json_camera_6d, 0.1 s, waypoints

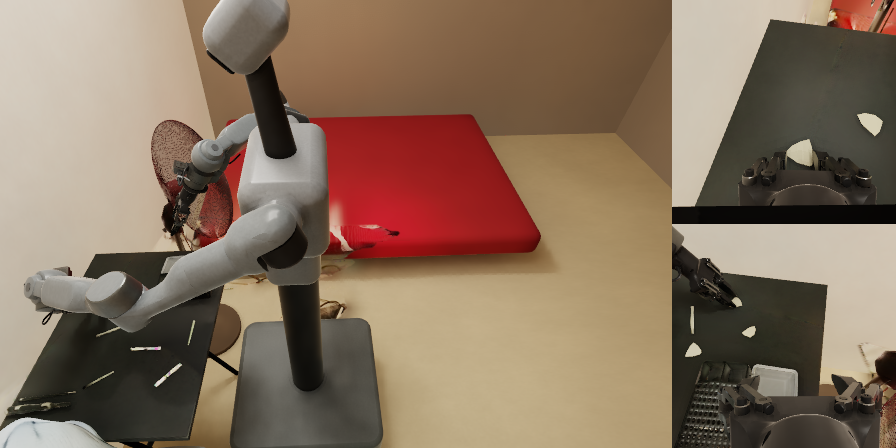R -544 4 1361, -54 69 47, -22 -66 72, 89. L -770 265 1320, -12 33 94, 96 -19 19, 35. Camera 1113, 0 -72 -69
{"right": {"position": [-0.544, 0.004, 1.361], "rotation": [-0.811, -0.283, -0.512, -0.221, -0.663, 0.716], "gripper": 0.089}, "left": {"position": [-0.770, 0.265, 1.320], "rotation": [-0.240, -0.927, 0.290, 0.963, -0.189, 0.193], "gripper": 0.035}}

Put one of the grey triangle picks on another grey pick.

{"right": {"position": [-0.544, 0.004, 1.361], "rotation": [-0.811, -0.283, -0.512, -0.221, -0.663, 0.716], "gripper": 0.089}, "left": {"position": [-0.764, 0.255, 1.310], "rotation": [-0.247, -0.925, 0.291, 0.962, -0.196, 0.192], "gripper": 0.030}}
